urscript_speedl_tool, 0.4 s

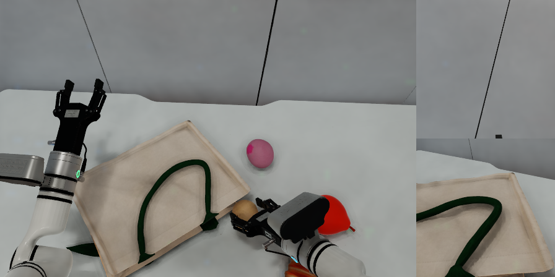R 84 733 263, -47 64 60, 84 12 53, 63. L -240 547 445, 13 -23 96, 95 -26 -19, 63. Camera 792, 0 86 51, 100 0 0

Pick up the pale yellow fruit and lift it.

speedl(in_tool([-0.019, 0.000, 0.011, -0.01, -0.02, -0.01]), a=5) # right
rq_move(0) # right
speedl(in_tool([0.000, 0.000, 0.000, 0.00, 0.00, 0.00]), a=5) # left
rq_move(0) # left
